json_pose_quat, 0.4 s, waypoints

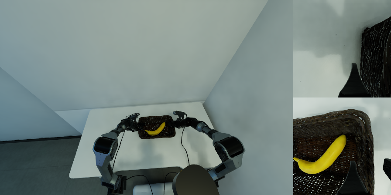R 356 -148 105, 35 30 -88, 4 -95 -31, 48. L 360 139 67, 20 -33 -92, 6 -93 35, 47. Camera -57 68 962, 65 0 -76, -5 -100 -3
{"right": {"position": [0.356, -0.148, 0.105], "rotation": [0.158, -0.971, 0.008, -0.181], "gripper": 0.048}, "left": {"position": [0.360, 0.139, 0.067], "rotation": [0.174, 0.979, 0.049, 0.095], "gripper": 0.047}}

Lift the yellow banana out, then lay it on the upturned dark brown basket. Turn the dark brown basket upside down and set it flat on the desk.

{"right": {"position": [0.352, -0.140, 0.138], "rotation": [0.125, -0.957, -0.188, -0.182]}, "left": {"position": [0.365, 0.133, 0.076], "rotation": [0.187, 0.967, 0.039, 0.166], "gripper": 0.048}}
